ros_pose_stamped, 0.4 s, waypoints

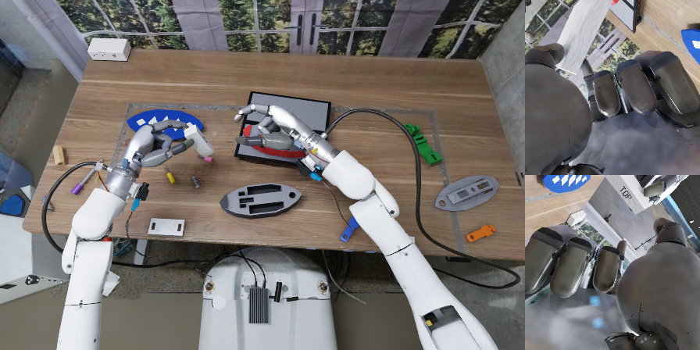R 508 50 266, -13 95 -28, -99 -10 12, 44, tips -70 -138 228, -70 -194 229, -31 -144 132, -12 -150 120, 3 -158 114. L 514 174 234, 22 -94 -26, 94 28 -22, 22, tips -65 149 220, -65 180 221, -29 146 128, -12 151 120, 5 160 111. Camera 121 -9 855, 42 1 -91, 0 -100 -2
right_pose: {position: {x: 0.5078, y: 0.0496, z: 0.2659}, orientation: {x: -0.568, y: 0.563, z: 0.476, w: 0.366}}
right_gripper: {position: 0.0437}
right_thumb: {thumb_x: -0.0702, thumb_y: -0.1377, thumb_z: 0.2283}
right_index: {index_x: -0.0705, index_y: -0.1940, index_z: 0.2291}
right_middle: {middle_x: -0.0311, middle_y: -0.1444, middle_z: 0.1316}
right_ring: {ring_x: -0.0122, ring_y: -0.1501, ring_z: 0.1195}
right_little: {little_x: 0.0027, little_y: -0.1580, little_z: 0.1144}
left_pose: {position: {x: 0.5145, y: 0.1744, z: 0.2335}, orientation: {x: 0.421, y: 0.674, z: -0.430, w: 0.429}}
left_gripper: {position: 0.0217}
left_thumb: {thumb_x: -0.0647, thumb_y: 0.1489, thumb_z: 0.2201}
left_index: {index_x: -0.0646, index_y: 0.1804, index_z: 0.2210}
left_middle: {middle_x: -0.0292, middle_y: 0.1459, middle_z: 0.1285}
left_ring: {ring_x: -0.0115, ring_y: 0.1513, ring_z: 0.1205}
left_little: {little_x: 0.0046, little_y: 0.1603, little_z: 0.1113}

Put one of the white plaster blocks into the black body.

right_pose: {position: {x: 0.5085, y: 0.0504, z: 0.2668}, orientation: {x: -0.568, y: 0.563, z: 0.476, w: 0.366}}
right_gripper: {position: 0.0435}
left_pose: {position: {x: 0.5051, y: 0.1275, z: 0.2683}, orientation: {x: 0.424, y: 0.548, z: -0.511, w: 0.509}}
left_gripper: {position: 0.0000}
